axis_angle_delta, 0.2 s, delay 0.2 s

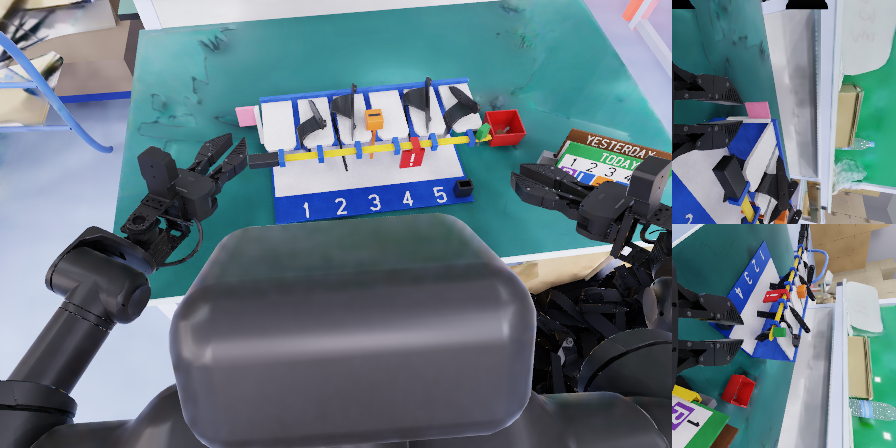R 448 -356 126, 75 56 -35, 60 -80 0, 22. L 564 152 117, 88 -43 -21, -44 -90 0, 24. Camera 5 4 775, 50 -4 -87, -7 -100 0

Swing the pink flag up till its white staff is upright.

right gripper: 2.4
left position: -1.4 0.7 0.4; rotation: 0.54 -0.75 0.39 0.1; gripper: 2.5
